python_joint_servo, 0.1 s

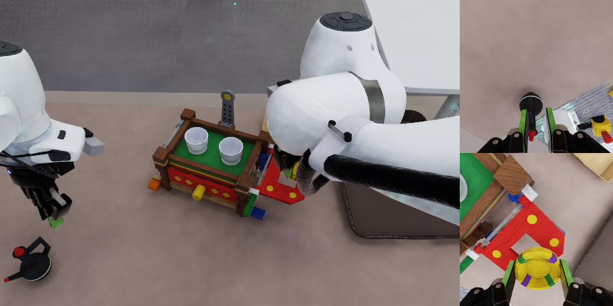R joints -22 -14 46 -127 12 120 -8, 456 -187 147, 1 1 -100, 45 -89 -1, 62. L joints -20 -27 0 -144 3 105 15, 328 301 143, -18 11 -98, -55 -83 1, 28. Camera 12 -52 743, 63 2 -78, 3 -100 0
right.servo_j([-0.377, -0.236, 0.805, -2.216, 0.206, 2.088, -0.135])
right.gripper.move(0.062)
left.servo_j([-0.357, -0.476, 0.005, -2.511, 0.047, 1.840, 0.253])
left.gripper.move(0.028)

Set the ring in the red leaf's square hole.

right.servo_j([-0.380, -0.210, 0.826, -2.194, 0.184, 2.082, -0.088])
right.gripper.move(0.022)
left.servo_j([-0.345, -0.491, 0.008, -2.527, 0.064, 1.823, 0.249])
